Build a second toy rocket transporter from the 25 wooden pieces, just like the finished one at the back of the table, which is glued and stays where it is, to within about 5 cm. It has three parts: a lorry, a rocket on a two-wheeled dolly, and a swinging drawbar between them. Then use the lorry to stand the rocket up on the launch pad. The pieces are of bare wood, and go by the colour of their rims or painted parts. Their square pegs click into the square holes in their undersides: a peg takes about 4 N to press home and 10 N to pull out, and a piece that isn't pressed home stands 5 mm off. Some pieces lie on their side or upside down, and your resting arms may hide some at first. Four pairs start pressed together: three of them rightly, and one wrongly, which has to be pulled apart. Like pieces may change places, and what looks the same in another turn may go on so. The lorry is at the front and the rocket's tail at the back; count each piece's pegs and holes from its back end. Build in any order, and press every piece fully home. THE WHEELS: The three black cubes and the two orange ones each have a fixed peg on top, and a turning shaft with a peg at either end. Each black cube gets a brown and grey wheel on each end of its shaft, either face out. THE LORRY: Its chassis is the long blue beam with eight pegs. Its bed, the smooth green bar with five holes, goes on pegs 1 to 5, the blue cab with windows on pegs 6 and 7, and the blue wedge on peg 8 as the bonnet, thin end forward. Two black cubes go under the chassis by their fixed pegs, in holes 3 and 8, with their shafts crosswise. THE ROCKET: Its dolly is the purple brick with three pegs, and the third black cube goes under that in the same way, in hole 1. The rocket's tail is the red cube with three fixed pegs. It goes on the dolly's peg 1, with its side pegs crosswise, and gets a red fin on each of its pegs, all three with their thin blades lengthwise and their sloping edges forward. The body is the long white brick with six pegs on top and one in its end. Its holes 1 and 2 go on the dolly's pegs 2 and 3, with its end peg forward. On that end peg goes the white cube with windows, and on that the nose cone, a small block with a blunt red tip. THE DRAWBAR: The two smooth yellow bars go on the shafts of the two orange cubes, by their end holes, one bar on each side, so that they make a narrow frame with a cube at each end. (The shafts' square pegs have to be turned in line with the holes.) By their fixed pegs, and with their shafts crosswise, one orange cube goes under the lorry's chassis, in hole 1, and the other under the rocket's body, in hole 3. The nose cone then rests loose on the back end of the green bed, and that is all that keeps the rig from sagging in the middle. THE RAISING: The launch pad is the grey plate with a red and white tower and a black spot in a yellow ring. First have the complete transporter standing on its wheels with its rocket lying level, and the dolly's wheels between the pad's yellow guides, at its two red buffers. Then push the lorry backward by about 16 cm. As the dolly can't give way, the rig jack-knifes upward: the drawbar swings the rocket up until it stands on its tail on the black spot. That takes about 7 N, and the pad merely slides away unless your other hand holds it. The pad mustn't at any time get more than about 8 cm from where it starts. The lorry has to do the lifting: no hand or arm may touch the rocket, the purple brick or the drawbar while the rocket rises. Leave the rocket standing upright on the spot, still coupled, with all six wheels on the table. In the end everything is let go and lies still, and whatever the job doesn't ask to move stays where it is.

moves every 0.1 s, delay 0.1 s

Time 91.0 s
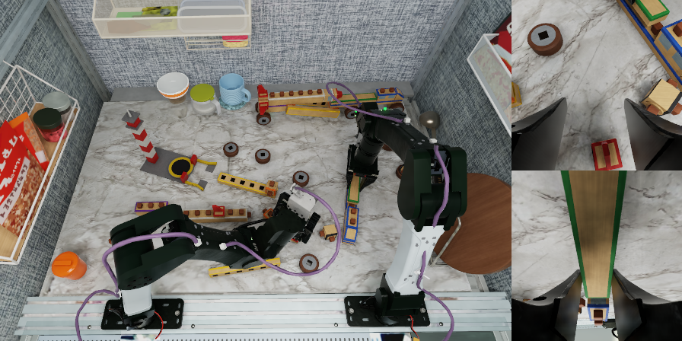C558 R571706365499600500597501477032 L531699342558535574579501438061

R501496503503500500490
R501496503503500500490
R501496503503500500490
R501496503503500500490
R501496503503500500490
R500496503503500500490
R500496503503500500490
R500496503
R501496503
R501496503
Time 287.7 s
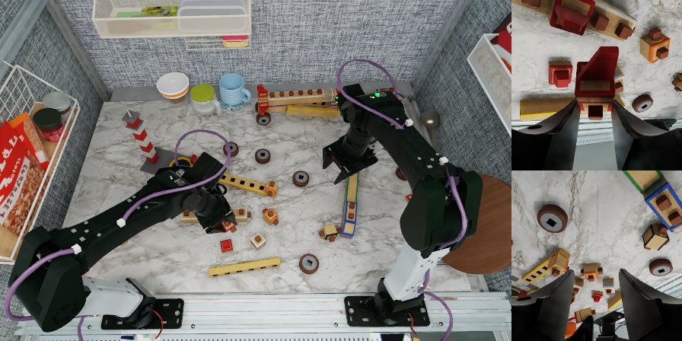C558 R550681360500600507550506413049 L478693329525594523581467548032

R500514497495499499500 L481490498489476492490
R500514497495499499500 L481492498489476493490
R500514497495499499500 L481494498490477493490
R500514497495499499500 L481496498490477494490
R500514497495499499500 L481498498490477494490
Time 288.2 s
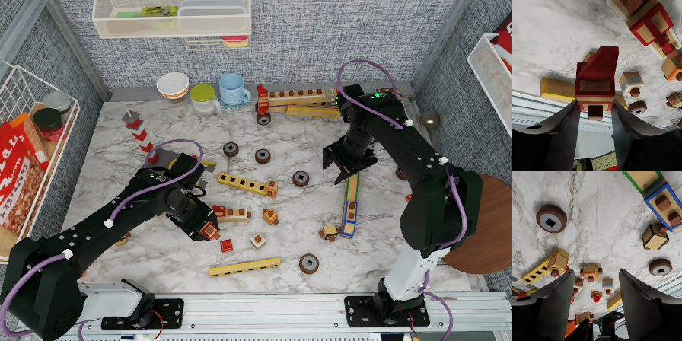C558 R550681360500600506550505413049 L466694324520598509564480575032

R500513497495499499500 L481500499491477495490
R500509498496499499500 L481502499491477495490
R499503500 L481504500491477496490
R499500500 L483504501493479496490
L488502504496483496490
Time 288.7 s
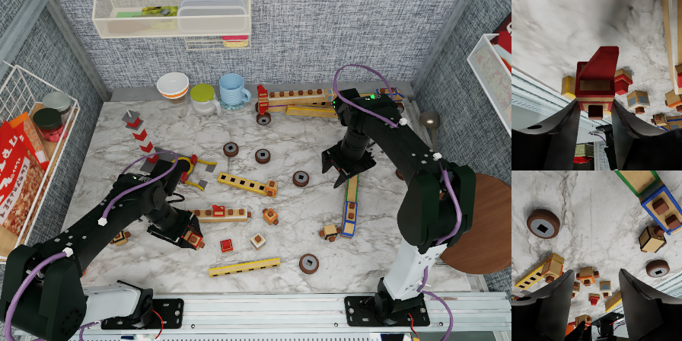C558 R550685359501600502550501413049 L456699319519598495540497592032

R499499501 L494504506499488496490
R499499501 L498504509501491496490
R499498501 L500505512503493497490
R499499501 L501505514504494497490
R499499501 L503503517505495497490
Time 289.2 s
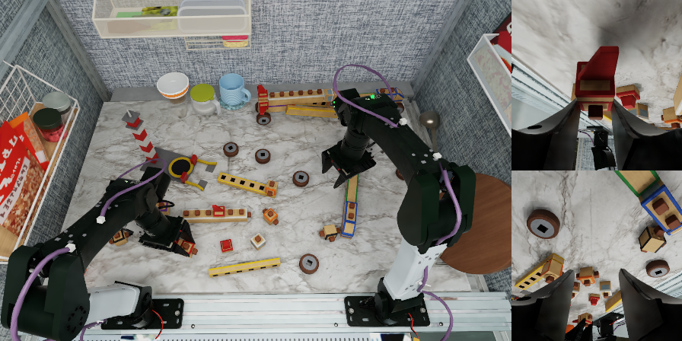C558 R550685359501600502550501413049 L451702315519597487529507596032

R499499501 L504504519507496497490
R499499501 L505504520508496496490
R499499501 L505506520508497496490
R499499501 L505505520508497496490
R499499501 L506502522509497497490
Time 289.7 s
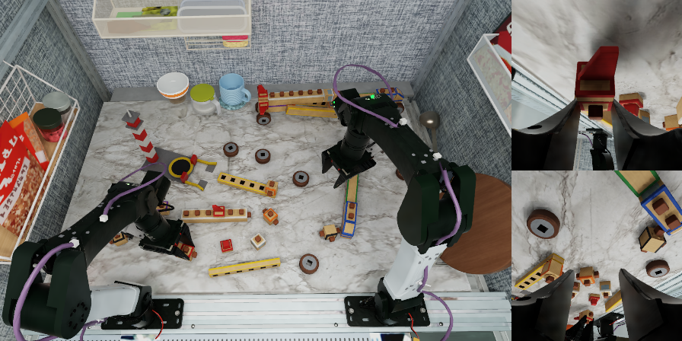C558 R550685359501600502550501413049 L451705314519597485527509596032

R499499501 L506499522509497497490
R499499501 L506497522509497497490
R499498501 L505497521509497497490
R499498501 L505497520508498497490
R499498501 L505497520508498497490
